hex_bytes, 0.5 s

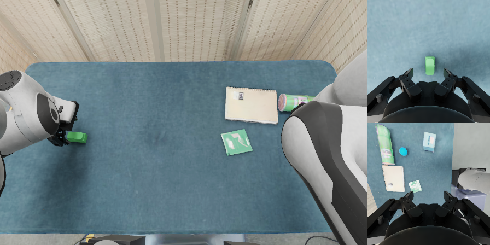R 267 543 174, -1 100 -3, -6 -3 -100, 85. L -418 779 310, 0 100 1, -10 1 -99, 85. Camera 850, 0 92 40, 100 0 0

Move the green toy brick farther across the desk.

800800800800800800001805806945800800800000
